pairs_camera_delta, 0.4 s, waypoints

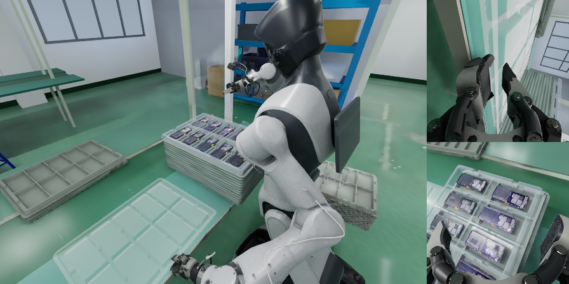R 62 -278 1082, -88 33 35, 21 -39 90, 121. L -136 425 705, -73 8 68, -35 -90 -27, 9. Camera 764, 0 -84 -54

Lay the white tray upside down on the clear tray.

R: position x=+0 y=+0 z=+0 rotation rx=+0.1 ry=+0.0 rz=+0.0 | L: position x=-1 y=-27 z=-16 rotation rx=+6.0 ry=-4.1 rz=+6.9 grip=-9
